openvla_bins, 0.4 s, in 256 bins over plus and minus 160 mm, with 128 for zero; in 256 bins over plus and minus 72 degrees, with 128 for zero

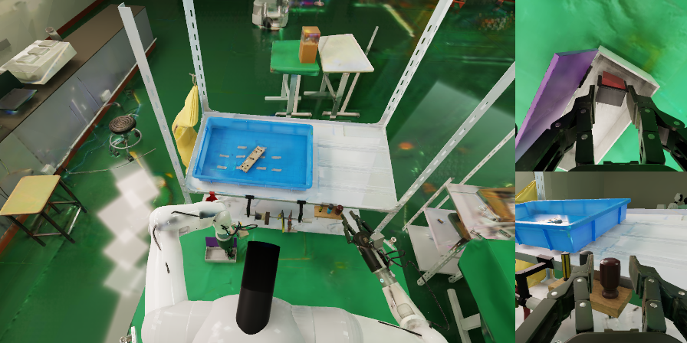R 379 185 1112, -37 -80 47, 93 -29 23, 38. L -141 408 1292, 1 62 78, 52 67 -54, 33. Camera 1281, 3 -65 -76

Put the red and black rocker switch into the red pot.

128 128 128 128 128 128 102 127 112 100 127 128 127 0
